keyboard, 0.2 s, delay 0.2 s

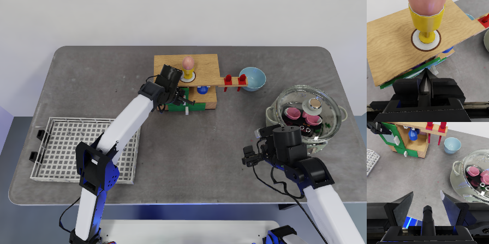R 239 712 278, -16 82 55, 96 0 27, 69. L -15 763 507, 26 81 53, 90 0 -44, 0. Camera 915, 1 89 46, 100 -1 0

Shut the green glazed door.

L> d1 w3
